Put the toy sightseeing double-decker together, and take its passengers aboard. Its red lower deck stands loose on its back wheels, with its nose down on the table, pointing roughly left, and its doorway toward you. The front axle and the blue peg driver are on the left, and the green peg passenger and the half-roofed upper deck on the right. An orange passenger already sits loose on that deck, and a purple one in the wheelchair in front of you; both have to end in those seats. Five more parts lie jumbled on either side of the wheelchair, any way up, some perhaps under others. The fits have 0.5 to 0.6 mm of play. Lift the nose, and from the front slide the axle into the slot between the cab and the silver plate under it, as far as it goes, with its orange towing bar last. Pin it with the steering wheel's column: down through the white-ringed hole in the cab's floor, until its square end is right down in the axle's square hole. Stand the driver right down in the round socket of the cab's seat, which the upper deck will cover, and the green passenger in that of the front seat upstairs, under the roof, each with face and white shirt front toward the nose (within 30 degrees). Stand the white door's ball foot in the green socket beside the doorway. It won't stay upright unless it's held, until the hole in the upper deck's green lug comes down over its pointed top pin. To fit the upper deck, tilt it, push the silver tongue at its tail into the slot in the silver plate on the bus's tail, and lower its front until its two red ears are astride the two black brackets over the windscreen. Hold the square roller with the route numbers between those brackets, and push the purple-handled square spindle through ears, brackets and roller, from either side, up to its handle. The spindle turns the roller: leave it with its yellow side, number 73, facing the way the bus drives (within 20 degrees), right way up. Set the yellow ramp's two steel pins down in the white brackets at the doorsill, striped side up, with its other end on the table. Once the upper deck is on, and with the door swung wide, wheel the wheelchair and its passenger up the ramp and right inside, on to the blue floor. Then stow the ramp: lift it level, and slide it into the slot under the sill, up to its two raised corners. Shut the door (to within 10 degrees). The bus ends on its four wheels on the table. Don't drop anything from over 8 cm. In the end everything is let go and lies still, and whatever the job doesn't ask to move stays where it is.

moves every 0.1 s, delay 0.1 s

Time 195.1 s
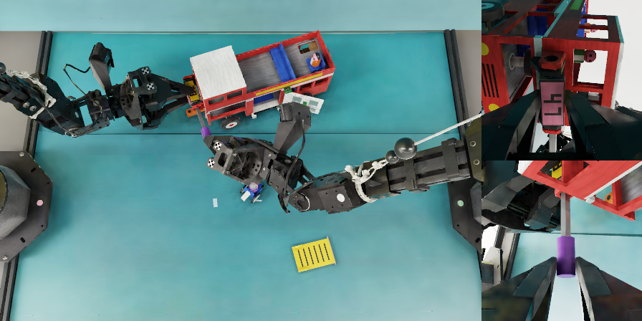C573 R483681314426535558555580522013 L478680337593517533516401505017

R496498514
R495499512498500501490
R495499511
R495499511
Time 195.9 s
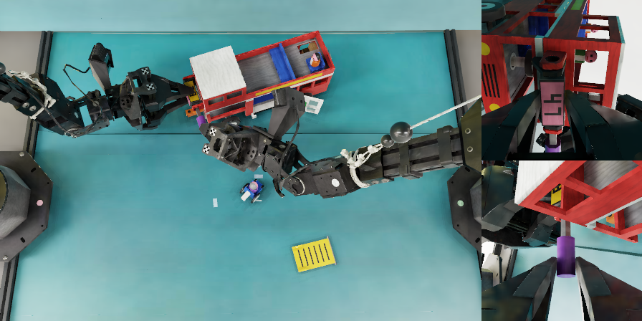C573 R481681319426536556555580522013 L478680337593517534517402505017

R502494516500504502490
R505491519500505501490
R505490521499505501490
R504489522498504502490
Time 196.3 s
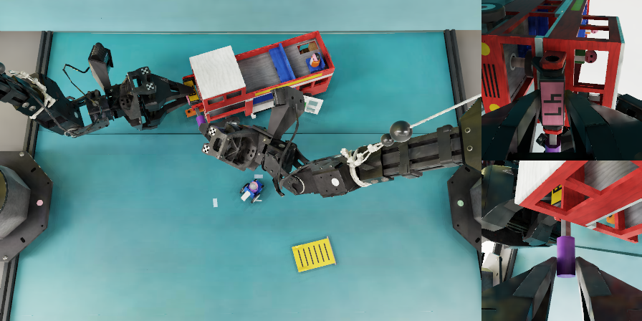C573 R481681320426536556556580522013 L478680337593517534517402505017

R502489525497504502490
R501488525498504503490
R502488524499504503490
R502489522499504503490
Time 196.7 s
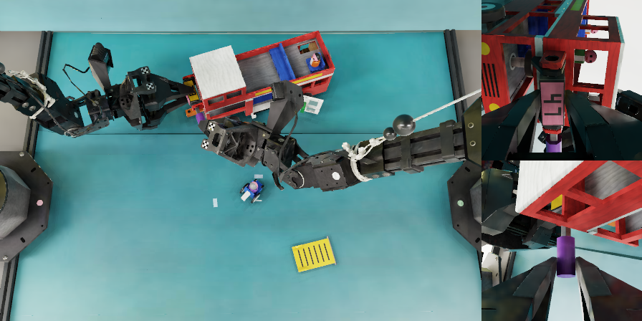C573 R480680321425538555556580521013 L478680337592517534517402506017

R502489521499505503490
R503488521499505503490
R502488521500505503490
R502489520500505503490
R503489520500505503490
R503489520500505503490
R502489522500505503490
R501489523500505503490
R501490524500505503490
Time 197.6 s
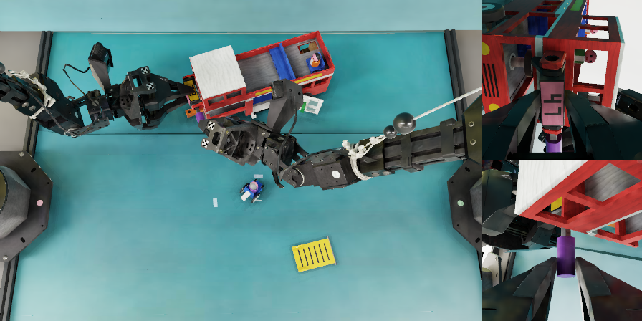C573 R480680321425538554556580521013 L478680337592517534516402505017

R502490526500505503490
R502492527500506502490
R503492528500507502490 L501501499
R504494529500507502490 L502501498
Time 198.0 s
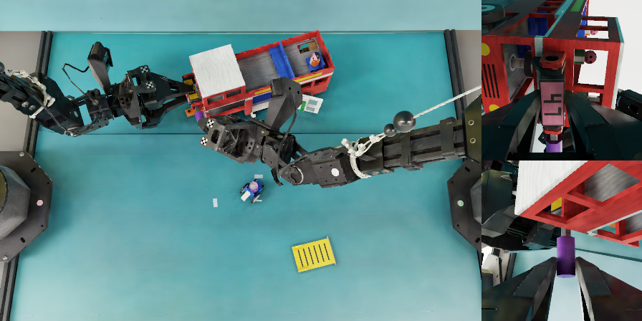C573 R480680322426539554556580520013 L477680337592517534516401505017

R504496531500507502490 L502501497
R505497531500506502490 L501501497
R506499533500507502490 L501501496
R507499532500507502490 L502501495
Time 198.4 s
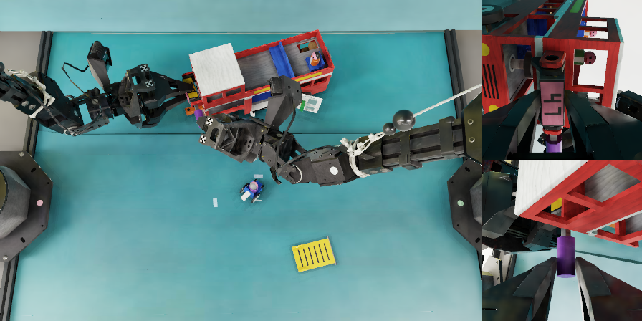C573 R480680322426539554556581519013 L477680338592517535516401506017

R507499531499507501490 L502501495
R507498530500507501490 L502501494
R507498530500507501490 L502501494
R507497530500507501490 L502501494
R507497530500507501490 L502501494
R507498530500507501490 L502501494
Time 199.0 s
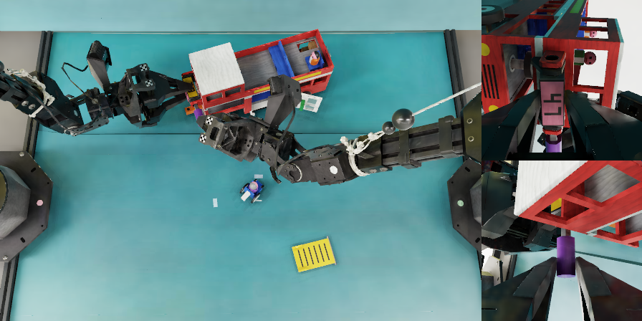C573 R480680323425539554556581519013 L477680338592517535516401506017

R507497530500507502490 L502501494
R508497527500507502490 L502501494500502500514
R508498524500507502490 L502501494500502500509
R508498524500507501490 L503501494500502500506
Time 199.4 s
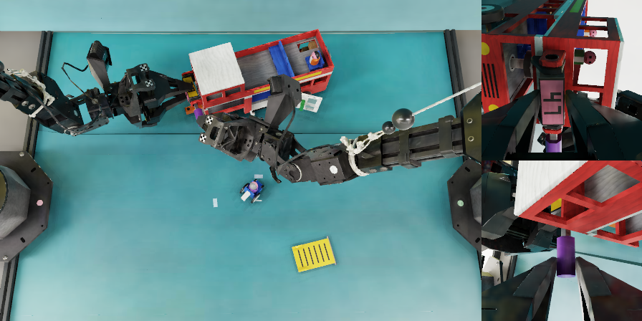C573 R480680324426538556556581518013 L478680337593517534516401505022

R505499513500504500490 L499503502
R499498498 L496503506
R497497493 L496502506
R497497493 L497502505
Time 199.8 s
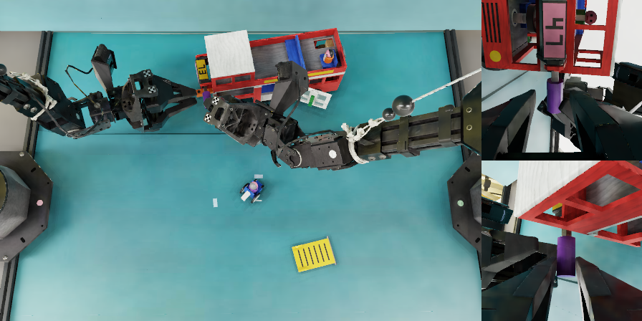C573 R483680331430539560557581514013 L479680335594516531516401504025

R496497493 L497502505
R497497494 L498502503
R497497495 L499502502
R497498494
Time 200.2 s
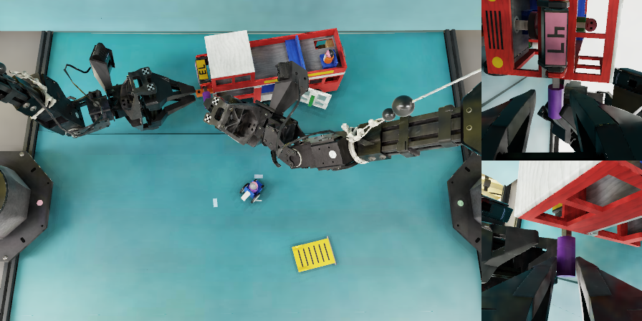C573 R483680331430539560557581514013 L478680336593516533516401505025

R497498495
R498498496
R498498498
R499498499
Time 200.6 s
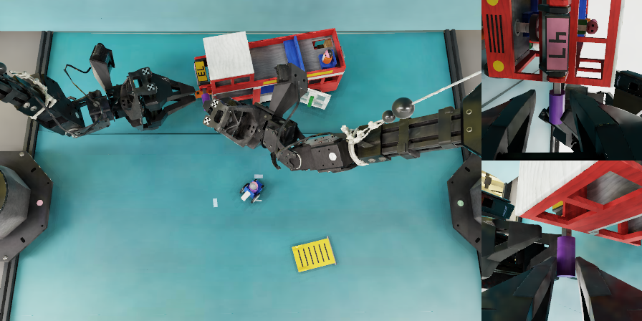C573 R482680330430539560557581514013 L478680336593517533516401505025

R499498499
R499498499
R499498499
R499498500
hold
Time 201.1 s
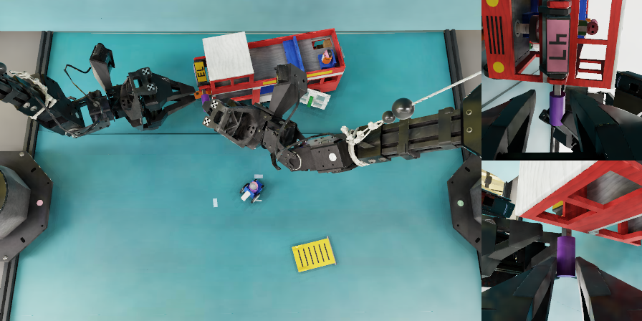C573 R482680330430539560557581515013 L478680336593517533516401505025

hold
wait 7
L491498498
L483495497
L478482495499499500500
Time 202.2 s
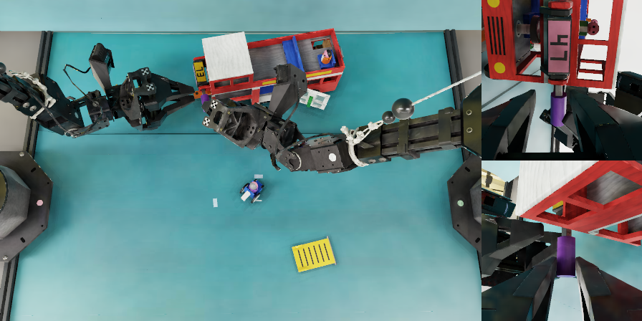C573 R482680330429539559557581515013 L477680336593517533516401505025

L478470493
L473460487
L468456484
L463457482
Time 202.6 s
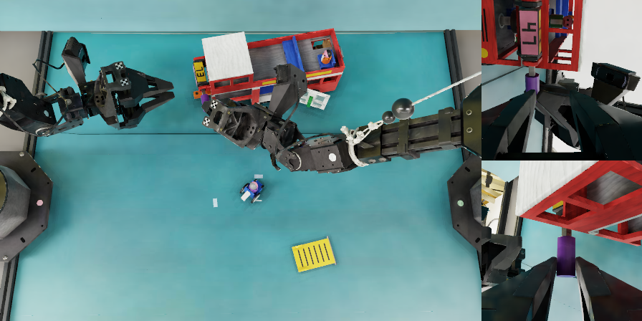C573 R482680330429539559557581515013 L468669334593517534516401506025

L461461481
L462467482
L465474482
L469481484
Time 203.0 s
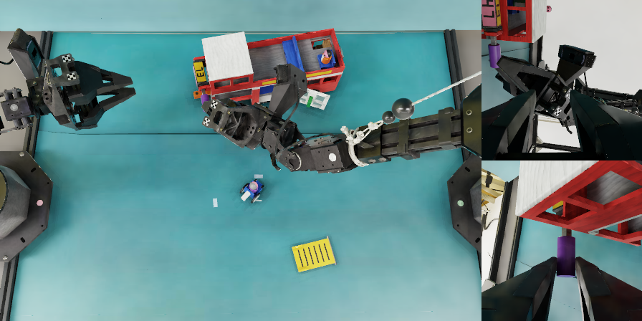C573 R482680330429539559557581515013 L455654328593515534514401507025

L473485485501501503500
L478491488500500503500
L483495491
L487497493
